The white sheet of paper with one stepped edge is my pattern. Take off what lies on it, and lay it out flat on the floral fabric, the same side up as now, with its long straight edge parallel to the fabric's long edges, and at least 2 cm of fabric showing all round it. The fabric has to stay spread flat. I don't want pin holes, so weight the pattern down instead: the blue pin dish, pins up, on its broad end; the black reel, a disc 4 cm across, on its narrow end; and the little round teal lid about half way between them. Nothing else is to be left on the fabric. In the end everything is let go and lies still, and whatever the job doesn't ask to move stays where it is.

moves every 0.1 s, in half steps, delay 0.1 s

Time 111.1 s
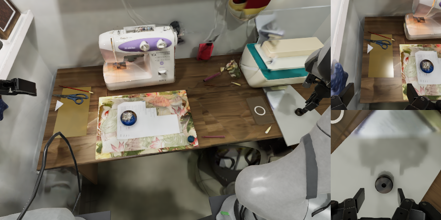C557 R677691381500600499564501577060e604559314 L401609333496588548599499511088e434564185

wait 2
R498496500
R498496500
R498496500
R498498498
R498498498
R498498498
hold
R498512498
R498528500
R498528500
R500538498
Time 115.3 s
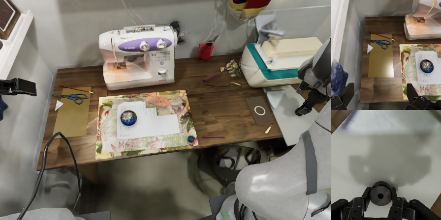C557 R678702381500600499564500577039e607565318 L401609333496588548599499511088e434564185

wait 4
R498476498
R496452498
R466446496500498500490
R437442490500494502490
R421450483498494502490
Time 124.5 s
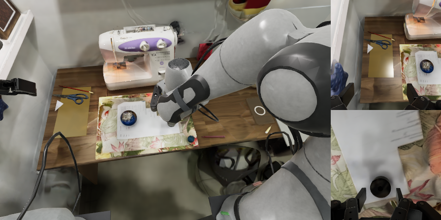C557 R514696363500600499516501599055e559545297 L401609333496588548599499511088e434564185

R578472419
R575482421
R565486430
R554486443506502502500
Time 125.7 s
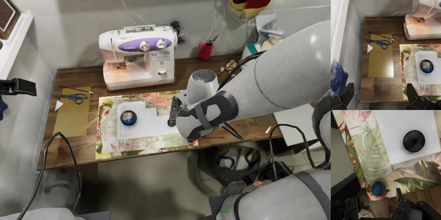C557 R533693344502600496516503599055e567538280 L401609333496588548599499511088e434564185

R519488489508502505500
R515488491508502503500
R508488495508502503500
R506490496508502503500
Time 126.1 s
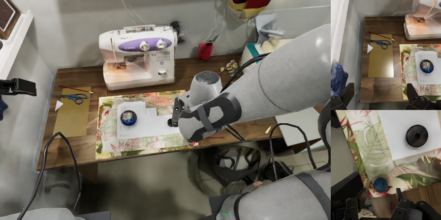C557 R535693343501600496516503599055e567538278 L401609333496588548599499511088e434564185

R504490498508502503500
R504490498508502503500
R504492496506502502500
R504492496
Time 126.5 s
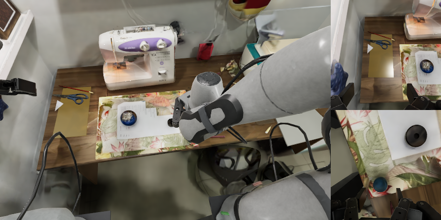C557 R535692343501600498516502599055e568538277 L401609333496588548599499511088e434564185

R502496498
hold
hold
R496502502
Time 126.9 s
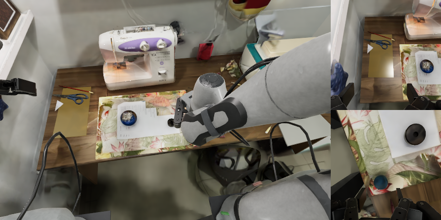C557 R536691343500600500517500599055e569537275 L401609333496588548599499511088e434564185

R496502502
R496502502
R496502502
R496502502
R496502502
R496502502
R494518500
R494534498
R494534498
R496542496
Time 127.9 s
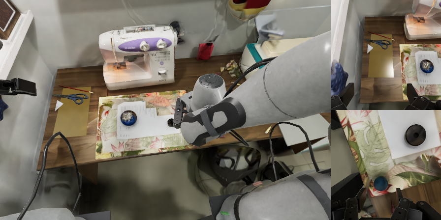C557 R535693342500600500517500599055e568538277 L401609333496588548599499511088e434564185

R496542496
R496540498
R498536500
R498526500
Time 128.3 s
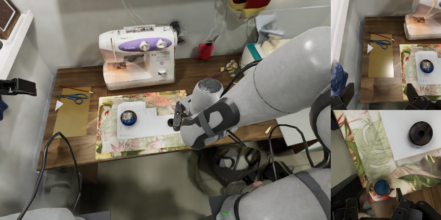C557 R535697342499600500517500598055e566539282 L401609333496588548599499511088e434564185

R498524502
R498522504
R500524506
R500526506
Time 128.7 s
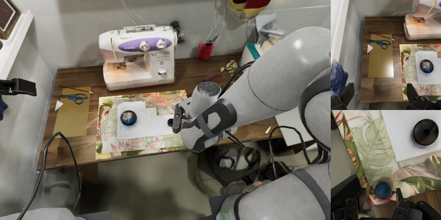C557 R535700341500600500517500599055e565540285 L401609333496588548599499511088e434564185

R500522506
R498518506
R498512506
R498508506
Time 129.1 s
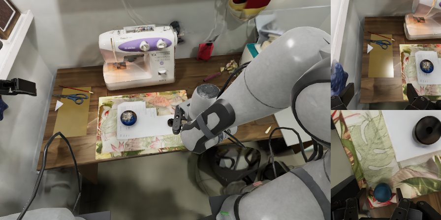C557 R535703341500600499517501598055e564541288 L401609333496588548599499511088e434564185

R498506506
R498506506
R500506506
R500504504
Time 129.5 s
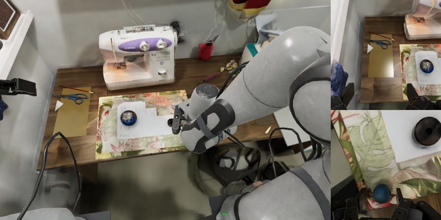C557 R534703342500600500517500599055e564541289 L401609333496588548599499511088e434564185

hold
hold
hold
hold
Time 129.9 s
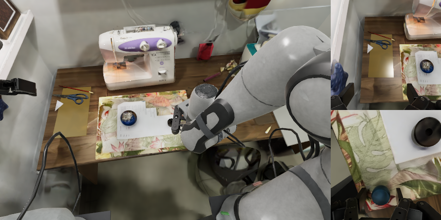C557 R534704342500600500517500599055e564541290 L401609333496588548599499511088e434564185

hold
hold
hold
hold
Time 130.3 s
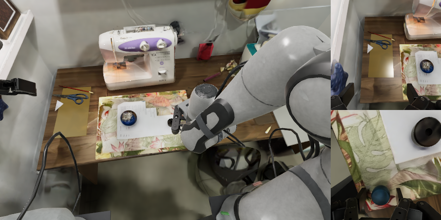C557 R534703342500600500517500599055e564541290 L401609333496588548599499511088e434564185

hold
hold
hold
hold
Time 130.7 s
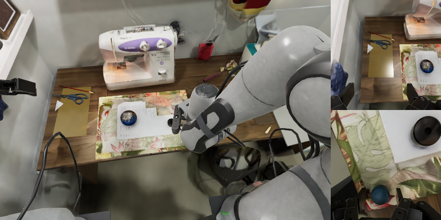C557 R535703342500600500517500599055e564541290 L401609333496588548599499511088e434564185

hold
R500498498500498500460
R500498498500498500460
R500498498500498500460
R500500498500498500460
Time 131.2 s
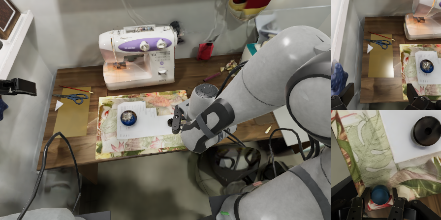C557 R535703342500600500517500599032e564541290 L401609333496588548599499511088e434564185

R500500498500498500468
R500500498500500500469
R500500498500500500469
R502500498500500500469
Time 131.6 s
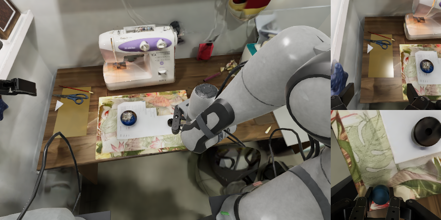C557 R534703342500600500517500599031e564541289 L401609333496588548599499511088e434564185

R502500500
R502500500
R502500498
R500500498
R500476498
R500454498
R477440510
R457434519498498500490
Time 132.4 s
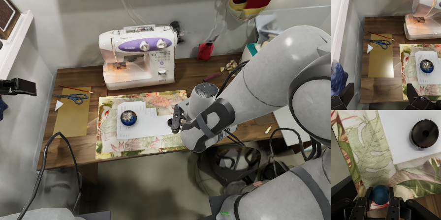C557 R534702343500600500516500599031e564541288 L401609333496588548599499511088e434564185

R451444519
R434462526496496500490
R422480529
R414492530
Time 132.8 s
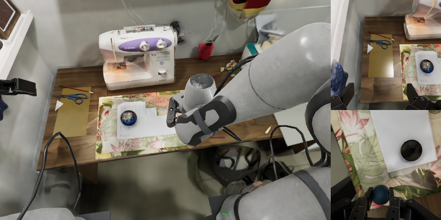C557 R527693347500600503513498599031e565539283 L401609333496588548599499511088e434564185

R405500536494500500490
R401508537492500497490
R407514538492500497490
R405516542492500495490
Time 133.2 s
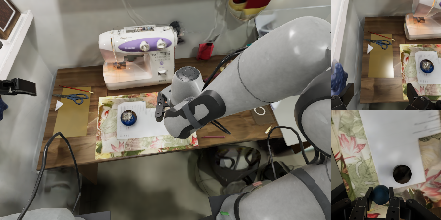C557 R516691352498600503511497599031e562540286 L401609333496588548599499511088e434564185

R405516544492500495490
R407516542492500495490
R405514542492500495490
R405516542492500495490
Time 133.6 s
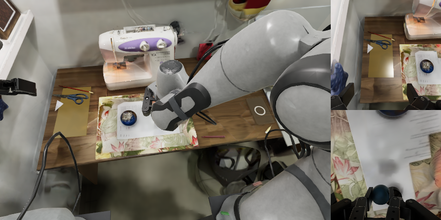C557 R503691358498600503509498600031e558543293 L401609333496588548599499511088e434564185

R411516540494500496490
R434518530494502496490
R448530521494502496490
R459540515494502496490
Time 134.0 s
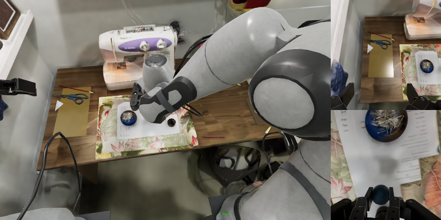C557 R492691364498600502507498600031e554547299 L401609333496588548599499511088e434564185

R465544514494502494490
R467544512494502494490
R475536508494504496490
R483534507496504496490
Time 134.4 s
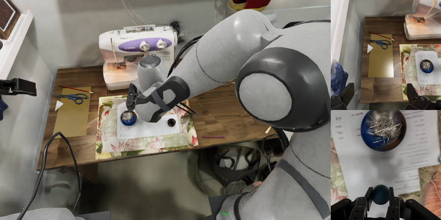C557 R488695365498600501506499600031e551550303 L401609333496588548599499511088e434564185

R490532505496504496490
R492532503496504496490
R494534504498504496490
R494536504498504496490
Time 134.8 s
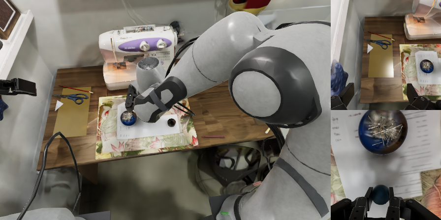C557 R487698365498600500506500600031e550552305 L401609333496588548599499511088e434564185

R494534506
R490528505
R489522507
R489518507
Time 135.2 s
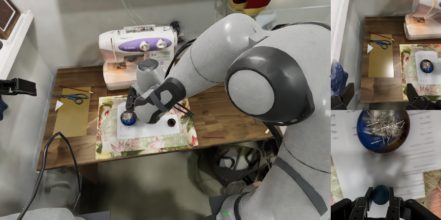C557 R488700365499600499506501600031e549553306 L401609333496588548599499511088e434564185

R490516505
R492516505
R492514503
R494512504
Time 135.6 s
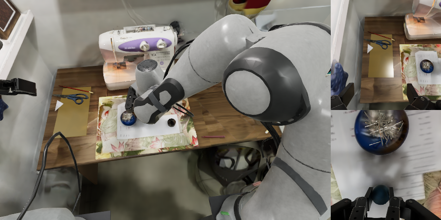C557 R487702366500600500507500600031e548554307 L401609333496588548599499511088e434564185

R496506504
hold
hold
R502496500
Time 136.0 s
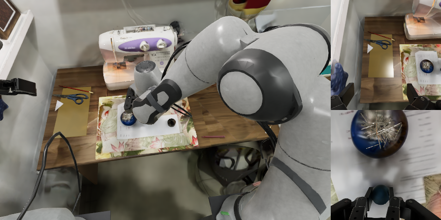C557 R486703366500600500508500600031e547555308 L401609333496588548599499511088e434564185

R502496498
R502498496
R502498496
R502498496
R502498496
R502498496
R502498496
R502498496500500500521
R502498496500500500521
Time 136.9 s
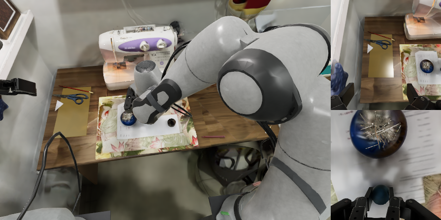C557 R486703366500600500508500600031e547555308 L401609333496588548599499511088e434564185

R502498496500500500522
R502498496500500500515
R502498496500500500505
R502498496
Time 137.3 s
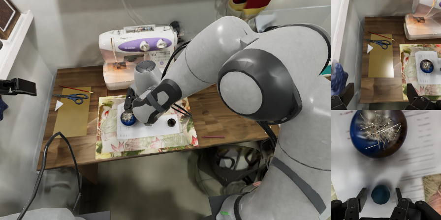C557 R486703366500600500508500600053e547555308 L401609333496588548599499511088e434564185

R502496498
R502496498
R502496500
hold
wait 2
